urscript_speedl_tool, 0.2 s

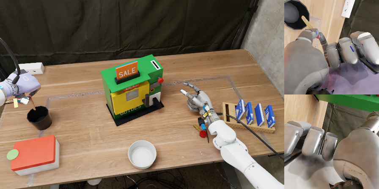R 188 760 651, -93 -7 37, -28 -52 -81, 95, tips -76 -106 229, -77 -221 229, -30 -142 132, -9 -145 129, 10 -152 121. L -454 673 538, -49 85 22, 25 -11 96, 0, tips -47 168 208, -49 177 211, -24 157 120, -4 160 116, 15 166 107. Camera 876, 0 77 64, 100 0 0

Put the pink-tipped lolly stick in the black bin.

speedl(in_tool([0.000, 0.000, 0.000, 0.00, 0.00, 0.00]), a=5) # right
rq_move(0) # right
set_thumb([0.000, 0.000, 0.000]) # right
set_index([0.000, 0.000, 0.000]) # right
set_middle([0.000, 0.000, 0.000]) # right
set_ring([0.000, 0.000, 0.000]) # right
set_little([0.000, 0.000, 0.000]) # right
speedl(in_tool([-0.005, -0.002, 0.008, 0.00, 0.00, 0.00]), a=5) # left
rq_move(255) # left
set_thumb([0.000, 0.000, 0.000]) # left
set_index([0.000, 0.000, 0.000]) # left
set_middle([0.000, 0.000, 0.000]) # left
set_ring([0.000, 0.000, 0.000]) # left
set_little([0.000, 0.000, 0.000]) # left
